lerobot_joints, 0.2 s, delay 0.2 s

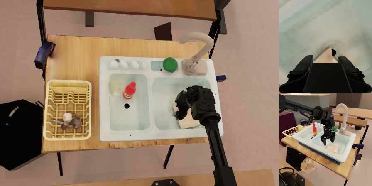R joints -10 2 21 1 66 -68, 288 -48 75, -2 0 -100, 84 -53 -2, 45. Camera 158 244 775, 25 -22 -94, -10 -97 20
{"j1.pos": -9.5, "j2.pos": 1.8, "j3.pos": 21.0, "j4.pos": 0.5, "j5.pos": 66.4, "j6.pos": -67.8, "grip.pos": 88}

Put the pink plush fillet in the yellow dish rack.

{"j1.pos": -10.0, "j2.pos": 2.7, "j3.pos": 21.7, "j4.pos": 0.6, "j5.pos": 64.7, "j6.pos": -68.1, "grip.pos": 90}
